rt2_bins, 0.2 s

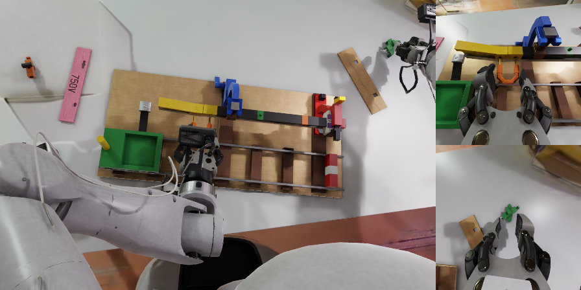R 626 -435 67, 70 -2 -71, -4 -100 -1, 31. L 371 120 85, 91 -9 -40, -10 -100 1, 48. Camera 155 195 868, 23 -14 -96, -3 -99 14

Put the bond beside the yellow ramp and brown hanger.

0 128 128 128 128 128 128 187 129 128 127 125 128 128 248
